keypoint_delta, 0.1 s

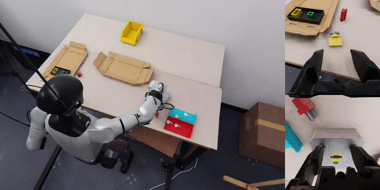R 70 889 489, 12 97 19, -83 0 56, 50. L -448 896 539, 9 52 85, 99 0 -10, 51. Camera 937, 0 86 50, 100 0 0

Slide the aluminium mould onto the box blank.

R485504498492500504506501493 L500500500504500500496500501
